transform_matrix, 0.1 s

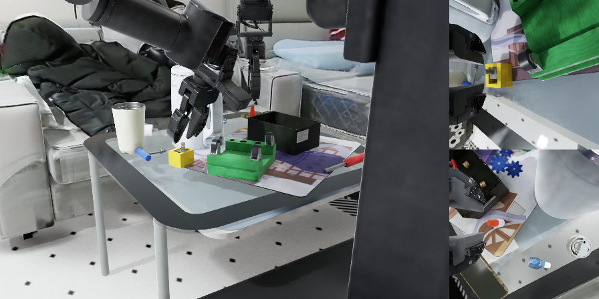R 498 -173 119, 0 0 -100, 87 -50 0, 37. L 366 133 74, 40 13 -90, -31 95 0, 33. Camera -527 573 387, 80 -50 -33, -53 -85 0
right matrix: 0.496 0.868 -0.003 0.498 0.868 -0.496 0.002 -0.173 0.000 -0.003 -1.000 0.119; gripper: 0.037
left matrix: -0.859 -0.315 0.404 0.366 -0.285 0.949 0.134 0.133 -0.426 0.001 -0.905 0.074; gripper: 0.033

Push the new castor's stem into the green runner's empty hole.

right matrix: 0.496 0.868 -0.002 0.498 0.868 -0.496 0.001 -0.173 0.000 -0.003 -1.000 0.118; gripper: 0.038
left matrix: -0.858 -0.321 0.402 0.367 -0.290 0.947 0.137 0.132 -0.425 0.001 -0.905 0.067
